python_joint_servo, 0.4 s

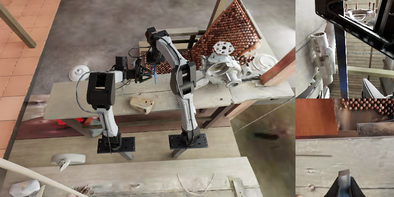R joints 20 128 126 -78 -1 20, 440 -37 136, 15 8 -99, 1 -100 -8, 10. L joints -7 110 61 2 81 -42, 365 -9 143, 0 -99 -12, -3 -12 99, 44. Camera -175 14 876, 46 0 -89, -5 -100 -2
right.servo_j([0.350, 2.233, 2.195, -1.367, -0.018, 0.344])
right.gripper.move(0.010)
left.servo_j([-0.116, 1.925, 1.066, 0.041, 1.406, -0.729])
left.gripper.move(0.044)

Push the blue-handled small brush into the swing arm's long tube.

right.servo_j([0.339, 2.257, 2.219, -1.382, 0.029, 0.320])
right.gripper.move(0.000)
left.servo_j([-0.028, 2.128, 1.488, -1.131, 1.341, 0.371])
left.gripper.move(0.098)
